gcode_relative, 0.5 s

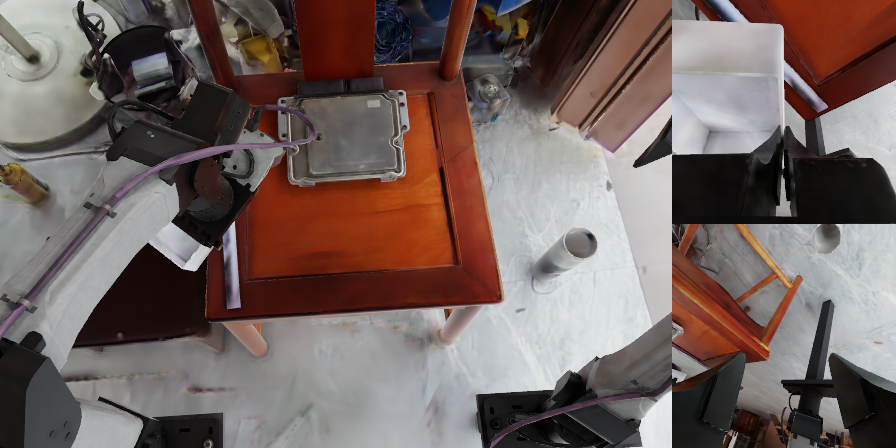R 298 -451 538, 16 25 -96, -61 -74 -29, 87. L 264 169 533, 14 -4 -99, -64 -77 -6, 2. Camera 13 3 1274, 32 0 -95, -7 -100 -2

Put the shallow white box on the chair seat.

T1 G91 G1 X-5.5 Y-53.5 Z-121.6 A12.3 B11.7 C-18.9 S87.0
T2 G91 G1 X-17.8 Y-126.5 Z10.8 A1.2 B1.3 C-24.4 S0.0
